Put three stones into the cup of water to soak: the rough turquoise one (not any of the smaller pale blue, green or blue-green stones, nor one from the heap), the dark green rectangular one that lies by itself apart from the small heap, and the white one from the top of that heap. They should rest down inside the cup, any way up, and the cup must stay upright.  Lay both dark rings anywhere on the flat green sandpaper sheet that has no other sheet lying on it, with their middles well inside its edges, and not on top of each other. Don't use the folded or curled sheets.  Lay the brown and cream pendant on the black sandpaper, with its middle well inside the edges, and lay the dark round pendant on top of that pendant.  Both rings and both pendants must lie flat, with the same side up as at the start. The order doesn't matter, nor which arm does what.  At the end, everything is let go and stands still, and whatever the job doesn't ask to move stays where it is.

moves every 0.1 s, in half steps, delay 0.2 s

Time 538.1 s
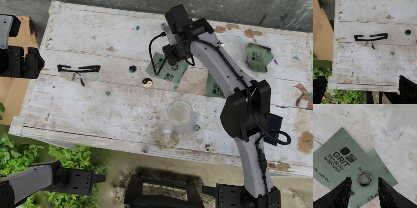C572 R519688360487595527590500543037 L420630321504589545600500492094

R677450498485536495500
R654476510494532499500
R616504511501524502500
R555526508506512501500
R509530521514502503500
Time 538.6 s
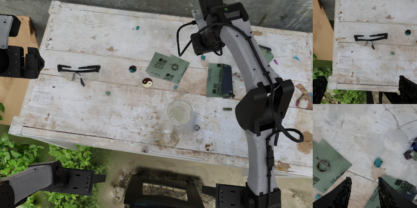C572 R543684363494598521596500527037 L420630321504589545600500492094

R487510532519498504500
R486496533519498504500
R487480528517498504500
R489476519514498503500
R490474511508498502500
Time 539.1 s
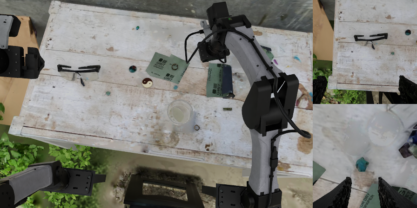C572 R552697362496598518598500521037 L420630321504589545600500492094

R492474505507498503500
R492472505506498501500
R492474505506498501500
R492472505506498501500
R492472505506498501500
R492472505506498501500
R492472505506498501500
R492472505506498501500
R492472505506498501500
R492474505507498503500
R493474504506498501500
R495476503
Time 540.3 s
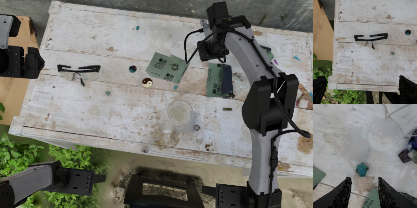C572 R551697364496598521598500521037 L420630321504589545600500492094

R496476505
R496476505
R496476505
R498478504
R498478504
R497478502
R497478502
R498478504
R498478504
R498478504
R498480501
R498482501
R498482501
R498482501
R498482501
R498482501
R498482501
R500482500
R501486502
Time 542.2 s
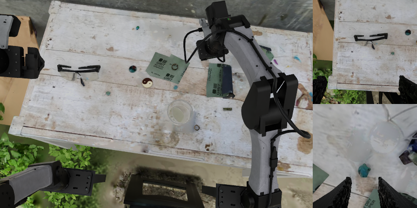C572 R550696364495597522598500522037 L420630321504589545600500492094

R500492500
hold
hold
hold
hold
